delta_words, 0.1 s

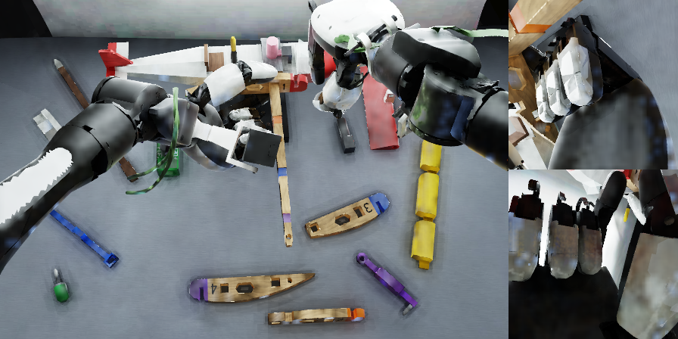R 84 603 409, -64 77 -5, 11 2 -99, 17, tips 39 93 68, 40 52 73, 25 72 4, 40 72 -9, 54 69 -26. L 20 635 439, 43 -1 90, 1 100 1, 31, tips 30 -97 69, 31 -42 70, 17 -69 6, 31 -69 -8, 46 -70 -20. Camera 745, 0 90 44, 100 0 0

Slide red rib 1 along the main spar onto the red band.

R right 0 tipaway 0 open 6t500500500i500501500 L up 1 away 3 tipaway 1 ccw 1 close 14
